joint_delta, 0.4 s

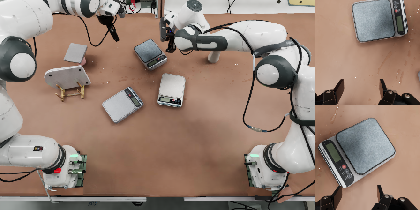R joints 20 51 22 -76 -10 141 -55, 650 -26 108, 15 30 -94, 98 4 17, 64. L joints -3 30 -21 -91 3 121 44, 647 269 194, -2 -15 -99, -92 -39 8, 65. Camera -90 33 1036, 36 0 -93, 0 -100 0

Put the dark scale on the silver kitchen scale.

R487475499421540511588501 L489706460654540548754501
